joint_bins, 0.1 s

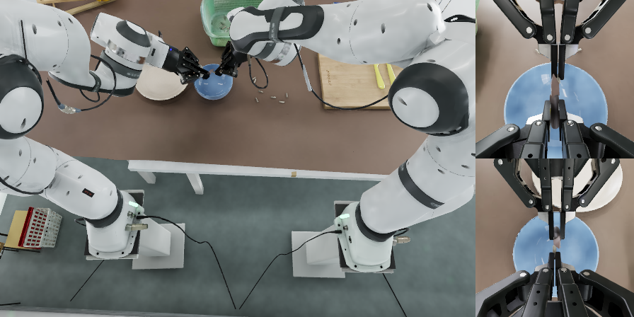R joints 19 12 24 -122 44 148 -86, 422 81 103, -5 57 -82, 100 9 0, 4. L joints -29 -8 5 -148 -77 135 125, 420 129 88, 8 -76 -65, -99 -10 0, 11. Camera -199 -11 923, 37 2 -93, 5 -100 0

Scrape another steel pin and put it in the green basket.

126 129 126 130 124 128 130 0 128 128 128 128 128 128 128 0
